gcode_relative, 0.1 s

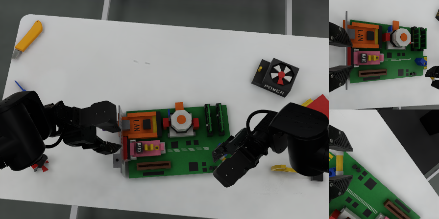R 333 -103 90, -13 21 -97, 62 78 9, 45. L 363 193 141, 8 -48 -88, -99 -17 0, 36. Camera 128 38 1158, 31 3 -95, 10 -99 0

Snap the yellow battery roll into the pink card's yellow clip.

T1 G91 G1 X1.3 Y9.8 Z1.7 A0.9 B1.1 C-1.8 S34.2
T2 G91 G1 X0.0 Y0.0 Z0.0 A0.0 B0.0 C0.0 S36.3
